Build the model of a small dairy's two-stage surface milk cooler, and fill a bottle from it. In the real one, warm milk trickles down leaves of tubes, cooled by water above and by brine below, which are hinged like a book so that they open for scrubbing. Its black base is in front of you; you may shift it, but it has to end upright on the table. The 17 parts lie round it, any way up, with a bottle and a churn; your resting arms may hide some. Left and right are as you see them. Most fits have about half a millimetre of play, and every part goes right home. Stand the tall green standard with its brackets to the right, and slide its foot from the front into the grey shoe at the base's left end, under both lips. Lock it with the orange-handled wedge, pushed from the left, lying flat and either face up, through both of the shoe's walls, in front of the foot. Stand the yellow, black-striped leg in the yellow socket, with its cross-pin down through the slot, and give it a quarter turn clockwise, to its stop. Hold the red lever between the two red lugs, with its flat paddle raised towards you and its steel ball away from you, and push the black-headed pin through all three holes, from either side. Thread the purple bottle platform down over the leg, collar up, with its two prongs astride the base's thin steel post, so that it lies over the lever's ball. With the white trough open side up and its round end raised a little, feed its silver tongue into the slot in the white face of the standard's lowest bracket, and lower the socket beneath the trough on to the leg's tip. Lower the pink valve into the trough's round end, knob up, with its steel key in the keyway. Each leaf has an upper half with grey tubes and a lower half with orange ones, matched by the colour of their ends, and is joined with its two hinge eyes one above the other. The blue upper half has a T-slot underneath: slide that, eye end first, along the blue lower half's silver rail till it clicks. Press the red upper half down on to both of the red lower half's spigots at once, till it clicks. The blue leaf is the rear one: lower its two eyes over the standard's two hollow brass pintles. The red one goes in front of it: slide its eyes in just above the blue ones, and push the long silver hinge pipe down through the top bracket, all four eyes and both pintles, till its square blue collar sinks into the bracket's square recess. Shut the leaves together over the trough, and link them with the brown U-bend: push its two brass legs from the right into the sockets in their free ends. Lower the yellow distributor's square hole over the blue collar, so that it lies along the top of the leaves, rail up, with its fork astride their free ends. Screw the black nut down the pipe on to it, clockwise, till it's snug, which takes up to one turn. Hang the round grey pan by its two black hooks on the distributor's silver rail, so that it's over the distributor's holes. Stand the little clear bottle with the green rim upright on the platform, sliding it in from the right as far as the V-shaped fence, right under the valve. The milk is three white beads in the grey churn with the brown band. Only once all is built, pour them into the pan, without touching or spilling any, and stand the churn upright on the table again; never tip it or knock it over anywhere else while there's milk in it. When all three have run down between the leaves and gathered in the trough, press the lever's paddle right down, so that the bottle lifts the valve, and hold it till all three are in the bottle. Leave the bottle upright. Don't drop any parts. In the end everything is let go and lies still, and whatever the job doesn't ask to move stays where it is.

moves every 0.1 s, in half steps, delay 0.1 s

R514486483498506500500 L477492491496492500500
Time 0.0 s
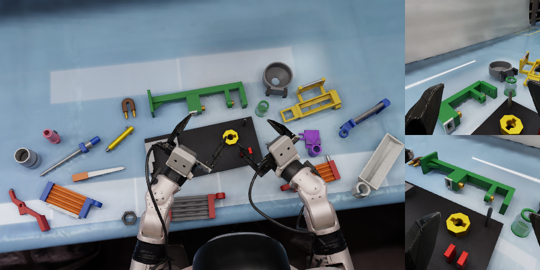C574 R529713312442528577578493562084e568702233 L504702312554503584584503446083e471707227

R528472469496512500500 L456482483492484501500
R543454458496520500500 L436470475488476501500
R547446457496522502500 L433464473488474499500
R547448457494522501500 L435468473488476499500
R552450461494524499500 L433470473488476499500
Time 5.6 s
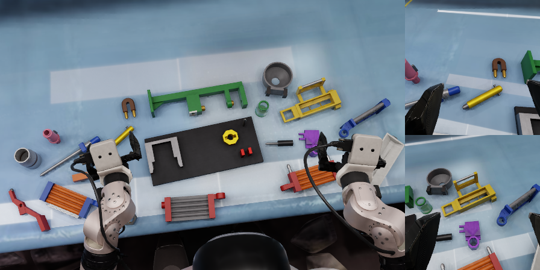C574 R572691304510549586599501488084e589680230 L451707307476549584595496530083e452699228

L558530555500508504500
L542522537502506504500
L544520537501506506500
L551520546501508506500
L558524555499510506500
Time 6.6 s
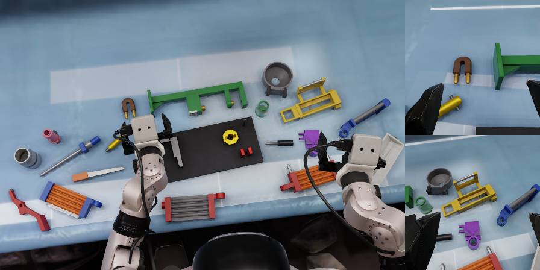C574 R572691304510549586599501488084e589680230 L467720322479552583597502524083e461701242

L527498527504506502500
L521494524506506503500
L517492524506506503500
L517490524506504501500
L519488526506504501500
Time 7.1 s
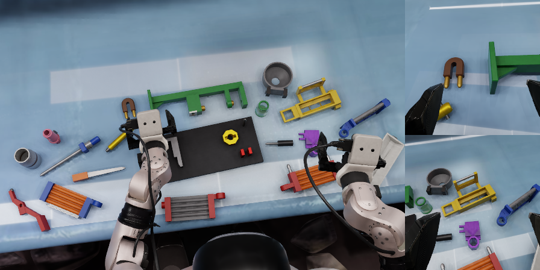C574 R572691304510549586599501488084e589680230 L468724326479553582597503523083e462700245

L519488526508506501500
L517488524508506501500
L518484518508506501500
L519480514506504501500
L519478512508504501500
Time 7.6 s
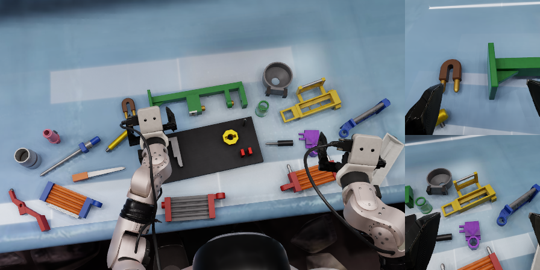C574 R572691304510549586599501488084e589680230 L468725328480553582597503523083e463700247

L519478512506504501500
L519478512506506501500
L513484509506504503500
L510488505
L506490505
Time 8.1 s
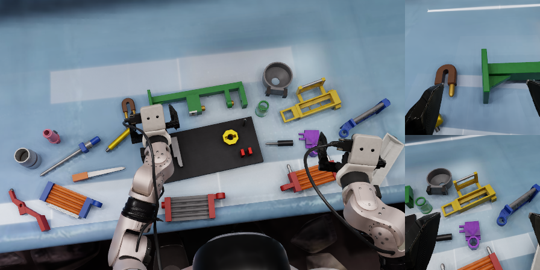C574 R572691304510549586599501488084e589680230 L470724329481552583598503521083e464699247

L504494502
hold
hold
hold
L497506512500500500460
L494512521500500500460
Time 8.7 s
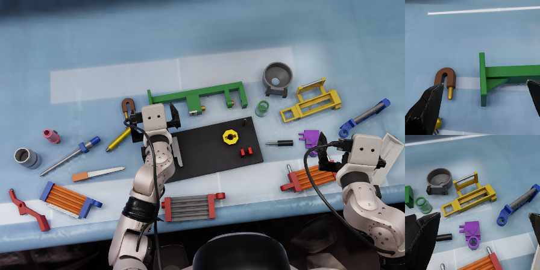C574 R572691304510549586599501488084e589680230 L470723330481550584598503521076e464699248

L489520523498500500460
L490522517496500500473
L492518515498500500486
L493516513
L493512507
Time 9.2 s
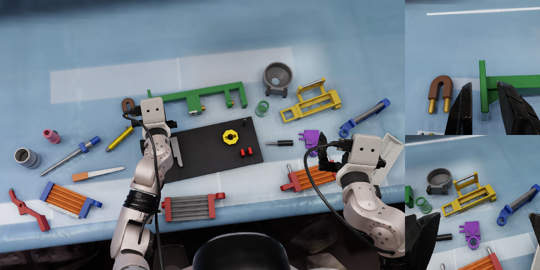C574 R572691304510549586599501488084e589680230 L469725335481550584598502520023e465697251

L495510508
L497510512
L495512513
L495510508
L496508502
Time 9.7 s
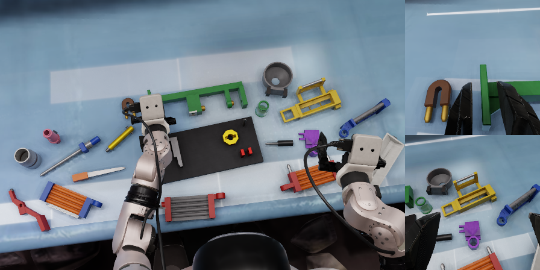C574 R572691304510549586599501488084e589680230 L469726337481550584598502520023e466696253

L498504500
hold
hold
hold
hold
L498502500498500500476
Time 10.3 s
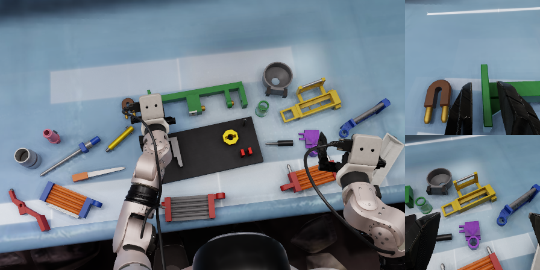C574 R572691304510549586599501488084e589680230 L468727337481550584598502520023e466696254

L498502498498500500476
L498502498498500500490
L498502498498500500494
L498504498498500500493
L500502498498498500493
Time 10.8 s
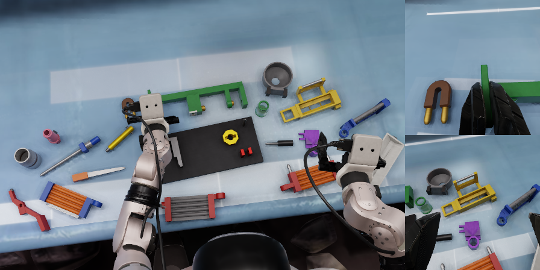C574 R572691304510549586599501488084e589680230 L468727338481550584598503520007e466696254

hold
hold
hold
hold
R474488503509490495500 L496476502
